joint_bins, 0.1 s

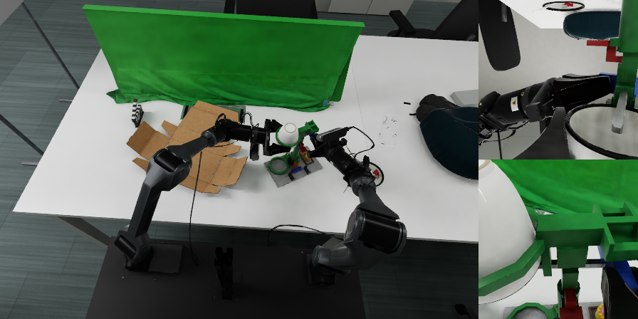R joints -15 84 -42 -77 -38 55, 399 -268 198, 84 40 -37, 44 -90 2, 11. L joints -33 132 -104 -97 59 -65, 380 -167 199, -2 -99 -11, 100 -2 1, 76. Camera -167 -20 934, 52 2 -85, 7 -100 2

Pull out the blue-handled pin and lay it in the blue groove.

127 129 127 126 127 129 22 128 128 128 128 128 128 91
